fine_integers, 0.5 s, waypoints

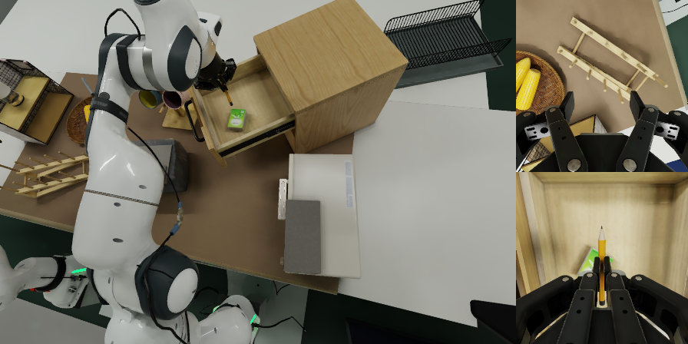R 694 -297 345, 22 -2 -97, 52 -84 13, 7. L 398 504 302, 0 -1 -100, -88 47 0, 70. Camera 255 -583 921, 30 20 -93, 20 -97 -15
69361,-29737,34549,29248,8464,3226,746,39782,50393,30188,16178,-26904,100,7035

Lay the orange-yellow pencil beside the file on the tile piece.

55348,-14373,33946,26439,15717,1745,0,39774,50406,30191,16180,-26909,93,7006
